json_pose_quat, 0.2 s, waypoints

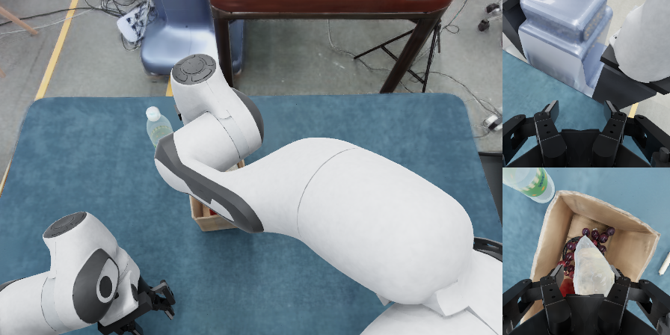R 573 86 157, 0 0 -100, 48 -88 0, 62. L 199 199 81, -47 -29 -83, -53 85 0, 64. Camera 250 -13 864, 39 1 -92, 4 -100 0
{"right": {"position": [0.573, 0.086, 0.157], "rotation": [0.002, 0.969, 0.248, 0.002], "gripper": 0.062}, "left": {"position": [0.199, 0.199, 0.081], "rotation": [0.280, 0.265, -0.919, 0.078], "gripper": 0.064}}

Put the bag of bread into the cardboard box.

{"right": {"position": [0.572, 0.086, 0.193]}}
